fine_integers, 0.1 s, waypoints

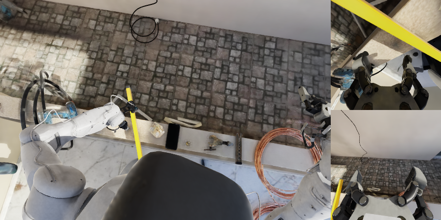R 559 -338 649, 93 28 -24, 29 -96 -2, 120. L 286 342 77, 3 3 -100, -47 -88 -4, 87. Camera 178 25 1214, 23 9 -97, 37 -93 0
55875,-33777,64867,-23073,-3199,-18081,12020,28577,34163,7696,-30127,7488,-315,8724

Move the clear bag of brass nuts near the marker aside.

55875,-33777,64867,-23073,-3199,-18081,12020,29146,30080,7696,-30351,6996,-541,9000
